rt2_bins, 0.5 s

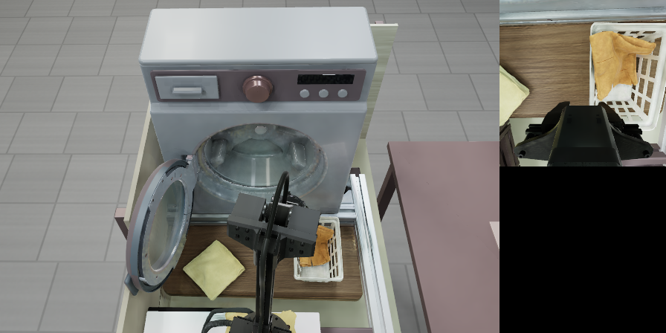R 214 -51 98, 3 -1 -100, 0 -100 1, 33. Camera -199 -7 927, 60 5 -80, 5 -100 -2

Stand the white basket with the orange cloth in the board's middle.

0 130 119 127 129 130 129 108
